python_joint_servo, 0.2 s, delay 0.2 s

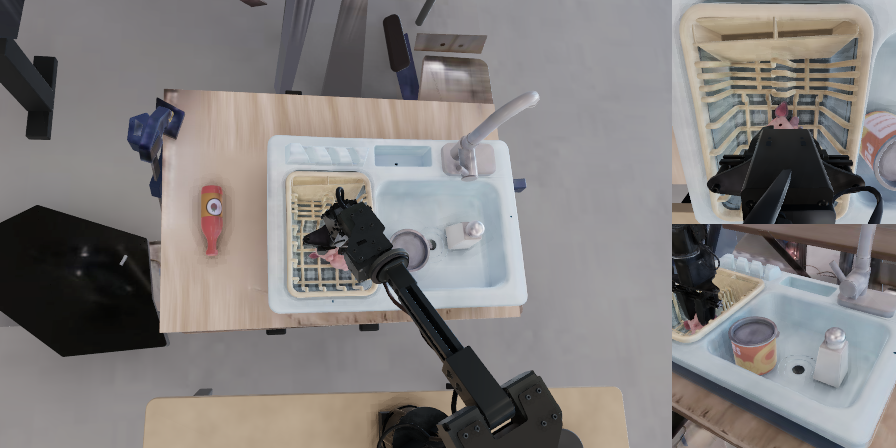R joints 25 8 19 -1 62 24, 280 131 42, 0 0 -100, 3 -100 0, 20. Camera 141 255 759, 23 -17 -96, -1 -98 18
arm.servo_j([0.443, 0.146, 0.329, -0.015, 1.090, 0.423])
arm.gripper.move(0.020)

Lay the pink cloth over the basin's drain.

arm.servo_j([0.441, 0.108, 0.288, -0.011, 1.151, 0.419])
arm.gripper.move(0.013)
